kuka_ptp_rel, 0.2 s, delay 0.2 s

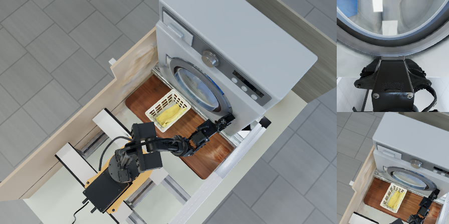R joints -34 12 55 -25 -72 -80, 325 -134 221, 98 -18 1, -1 0 100, 47. Camera 55 -136 1061, 18 17 -97, 69 -72 0

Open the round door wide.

PTP_REL {A1 -2.14, A2 -2.26, A3 3.90, A4 -0.98, A5 -1.59, A6 -0.31}
GRIP(29.9)
